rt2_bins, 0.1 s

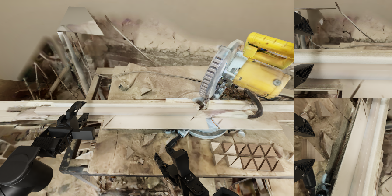R 365 85 96, 49 66 -57, 80 -60 0, 49. L 354 503 186, 85 33 -40, -36 -18 -92, 61. Camera 131 48 749, 57 29 -77, 45 -89 0

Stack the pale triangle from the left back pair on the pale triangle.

0 123 138 127 128 128 133 173 128 128 128 128 128 128 108
